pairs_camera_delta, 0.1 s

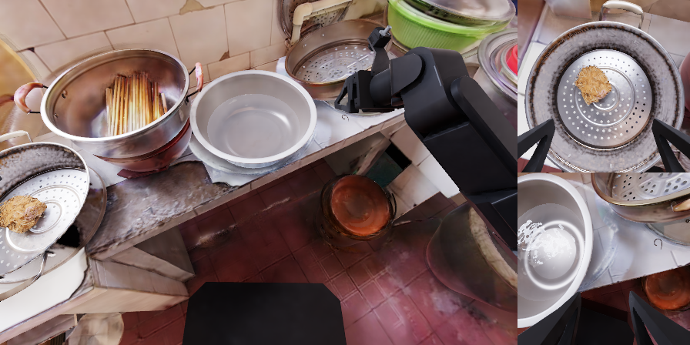R 194 -148 496, -30 -1 95, 95 -8 30, 49. L -473 35 360, -36 9 93, 74 -58 35, 99. Base. Camera 520, 0 -50 -86

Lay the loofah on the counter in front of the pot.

R: position x=+0 y=+0 z=+0 grip=+1 | L: position x=-2 y=+1 z=+0 rotation rx=+0.5 ry=-1.2 rz=-0.5
